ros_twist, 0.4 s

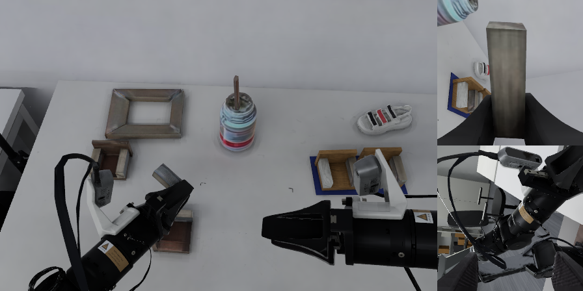R 160 -21 349, 11 95 -28, 18 -29 -94, 47. L 268 111 219, 80 -58 -15, -1 -26 97, 16. Camera -5 38 762, 56 3 -83, 6 -100 0

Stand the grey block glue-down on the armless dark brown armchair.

right_twist: {linear: {x: 0.000, y: 0.000, z: 0.000}, angular: {x: 0.00, y: 0.00, z: 0.00}}
right_gripper: {position: 0.046}
left_twist: {linear: {x: -0.191, y: -0.125, z: 0.130}, angular: {x: -0.74, y: -0.25, z: -0.82}}
left_gripper: {position: 0.001}
